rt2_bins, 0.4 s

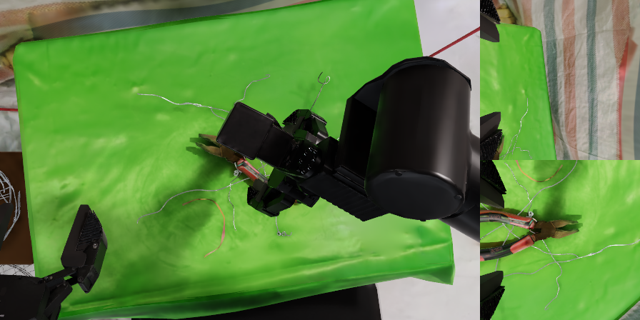R 392 -59 80, 20 24 -95, 81 -59 2, 76. L 370 221 221, 80 -13 -58, -16 -99 0, 82. Camera 354 -13 773, 6 0 -100, -14 -99 -1

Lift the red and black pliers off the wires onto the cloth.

0 128 142 116 122 135 139 20 128 128 128 128 128 128 0
